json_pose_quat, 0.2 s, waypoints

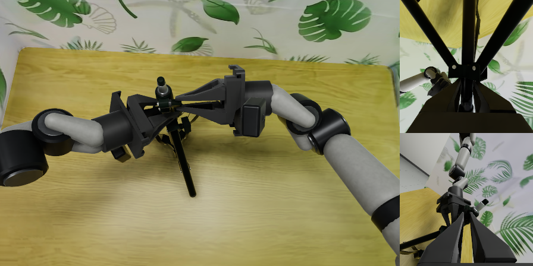R 402 -90 291, -9 99 4, 78 4 63, 12. L 417 -61 219, 50 -76 -41, 84 55 -1, 22. Camera 227 -123 696, 30 1 -95, 2 -100 -1
{"right": {"position": [0.402, -0.090, 0.291], "rotation": [0.341, -0.269, -0.637, -0.637], "gripper": 0.012}, "left": {"position": [0.417, -0.061, 0.219], "rotation": [0.476, 0.398, 0.740, -0.260], "gripper": 0.022}}

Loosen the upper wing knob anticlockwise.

{"right": {"gripper": 0.034}, "left": {"gripper": 0.000}}
